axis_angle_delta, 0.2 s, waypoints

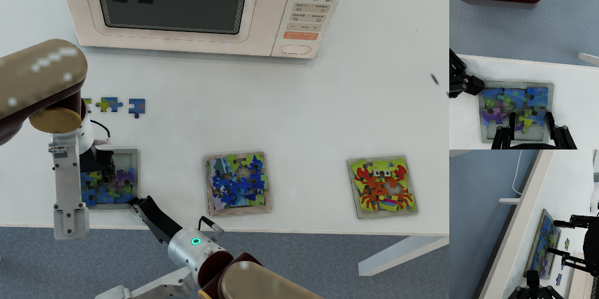R 406 93 13, 58 57 -58, 45 36 82, 0. L 451 170 18, -8 -1 -100, -9 100 -1, 45. Camera 168 12 892, 36 -8 -93, -1 -100 8

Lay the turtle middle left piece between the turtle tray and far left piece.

right position: -0.1 -0.1 -0.2; rotation: -0.58 0.81 -0.10 0.4
left position: 0.0 0.0 -0.1; rotation: 0.25 0.01 -0.97 0.4; gripper: 3.2
